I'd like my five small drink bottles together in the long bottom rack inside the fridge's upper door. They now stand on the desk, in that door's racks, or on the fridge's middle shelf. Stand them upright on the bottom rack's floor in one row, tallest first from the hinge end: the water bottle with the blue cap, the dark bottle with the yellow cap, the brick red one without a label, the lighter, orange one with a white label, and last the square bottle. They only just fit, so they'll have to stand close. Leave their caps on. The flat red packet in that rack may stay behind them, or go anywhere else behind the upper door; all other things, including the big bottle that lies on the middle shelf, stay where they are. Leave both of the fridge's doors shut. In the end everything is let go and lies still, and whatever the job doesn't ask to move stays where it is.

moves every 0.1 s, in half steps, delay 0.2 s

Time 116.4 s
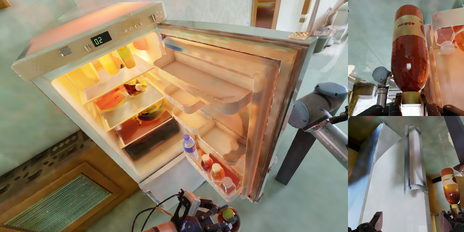C543 R588618327415550516481500402088 L506637285579550536458500591030

L477468562500490500490
L467458587500488500490
L455454615500484500490
L443454640500482500490
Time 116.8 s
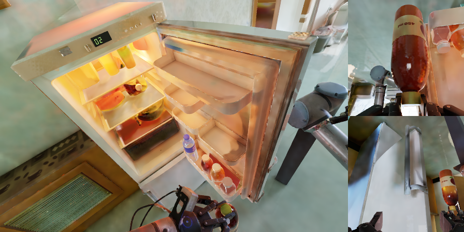C543 R588618327415550516481500402088 L505636289578550538456500590030

L431460664500478500490
L419472682500478500490
L408488694500476500490
L397506699500476500490
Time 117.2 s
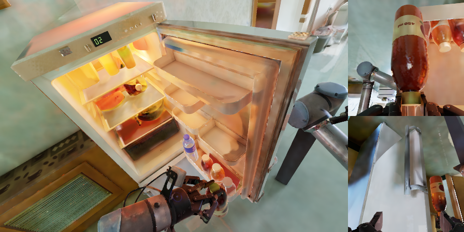C543 R588619326415550516481500402088 L498630305575550543450500586030

L390524699500476500490
L387542692500476500490
L389554679500478500490
L395564661500480500490
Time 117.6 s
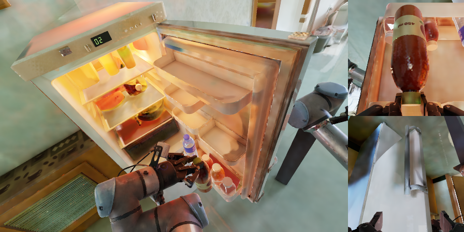C543 R588619326415550516481500402088 L487630328570550551441500581030

L406566637500482500490
L421562608500486500490
L441548579500488500490
L462532549500492500490
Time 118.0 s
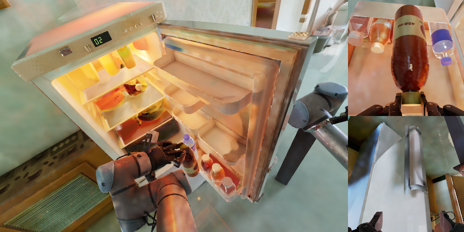C543 R588619326415550516481500402088 L474636348566550556435500576030

L478520529
L487510515
L494504508
L497502505
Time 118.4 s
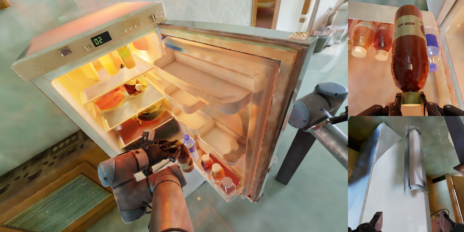C543 R588618326415550516481500402088 L469641355563550559432501573030

hold
hold
hold
hold
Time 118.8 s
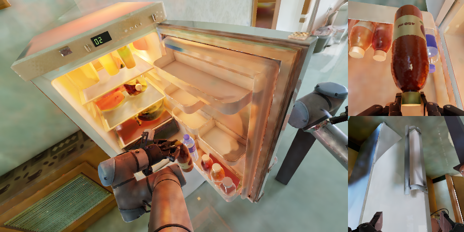C543 R588618326415550516481500402088 L468641356563550559431501573030

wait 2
L511500505
L521500512
L523500513
L528502516501502498490
L532502520
L528502516
